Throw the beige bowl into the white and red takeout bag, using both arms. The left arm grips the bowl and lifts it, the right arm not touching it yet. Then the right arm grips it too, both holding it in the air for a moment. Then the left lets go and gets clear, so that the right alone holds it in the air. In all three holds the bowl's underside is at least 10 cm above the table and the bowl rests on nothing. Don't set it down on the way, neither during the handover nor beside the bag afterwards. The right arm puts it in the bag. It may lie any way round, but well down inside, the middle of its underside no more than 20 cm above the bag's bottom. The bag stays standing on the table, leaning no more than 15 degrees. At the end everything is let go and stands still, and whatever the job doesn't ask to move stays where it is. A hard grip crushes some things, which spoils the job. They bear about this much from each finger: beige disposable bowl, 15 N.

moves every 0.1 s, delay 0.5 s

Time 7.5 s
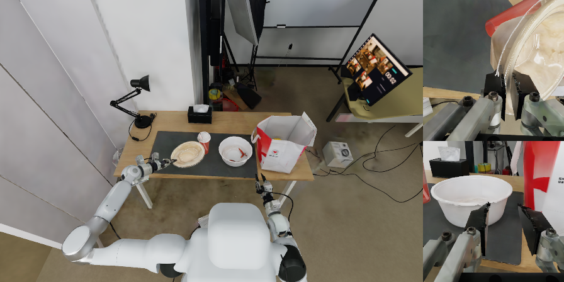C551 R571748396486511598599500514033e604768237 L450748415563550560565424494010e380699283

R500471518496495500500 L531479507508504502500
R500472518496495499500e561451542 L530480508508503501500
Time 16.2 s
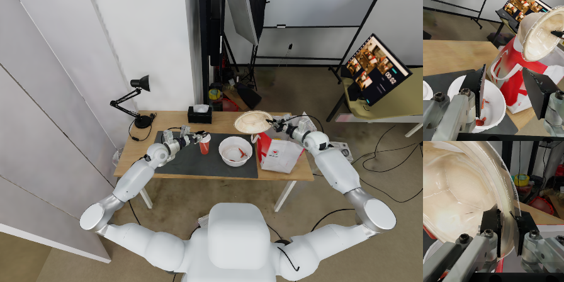C551 R584691452449529581584497554013e651677305 L494695426574523564567459438040e385699309

R516490508502502496500
R514493507501501495500
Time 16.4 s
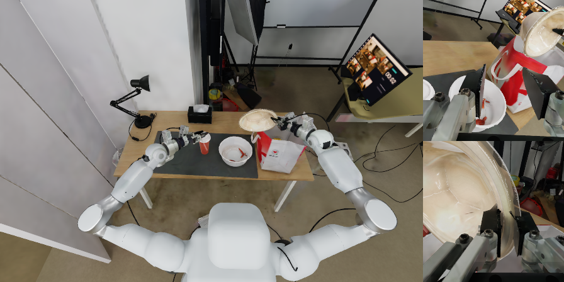C551 R590689454452529583584490553013e651676305 L493695426573523564567459438040e385699307

R516493507501501493500
R516493507501502495500 Le499493499
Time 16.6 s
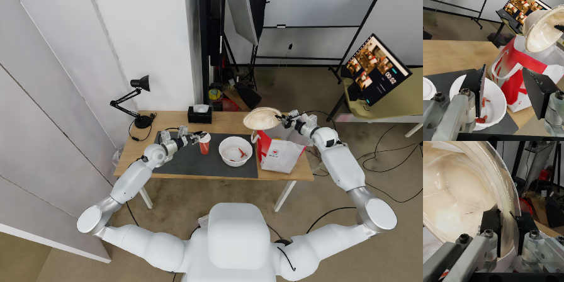C551 R597687456456531584584483551013e651676305 L492695425573523564567459438040e385699307

R513496505500501496500 Le499493498
R510497504499501495500
